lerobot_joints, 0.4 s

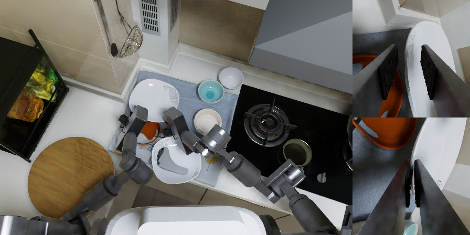R joints 134 -94 -136 -92 13 78 -67, 505 38 105, 65 38 -66, 56 34 75, 3. L joints -91 -98 151 -111 49 86 -109, 537 167 112, 82 2 -57, 50 -51 70, 25. Camera 12 32 1244, 40 -3 -92, -2 -100 2
{"right_j1.pos": 134.3, "right_j2.pos": -94.4, "right_j3.pos": -136.0, "right_j4.pos": -91.6, "right_j5.pos": 12.6, "right_j6.pos": 78.4, "right_j7.pos": -66.6, "right_grip.pos": 3, "left_j1.pos": -91.3, "left_j2.pos": -97.9, "left_j3.pos": 151.0, "left_j4.pos": -111.3, "left_j5.pos": 49.1, "left_j6.pos": 85.7, "left_j7.pos": -108.9, "left_grip.pos": 27}

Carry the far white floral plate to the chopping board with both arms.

{"right_j1.pos": 134.1, "right_j2.pos": -94.0, "right_j3.pos": -135.7, "right_j4.pos": -91.6, "right_j5.pos": 12.8, "right_j6.pos": 78.0, "right_j7.pos": -66.6, "right_grip.pos": 0, "left_j1.pos": -91.4, "left_j2.pos": -98.1, "left_j3.pos": 150.8, "left_j4.pos": -111.3, "left_j5.pos": 48.8, "left_j6.pos": 86.1, "left_j7.pos": -108.4, "left_grip.pos": 0}
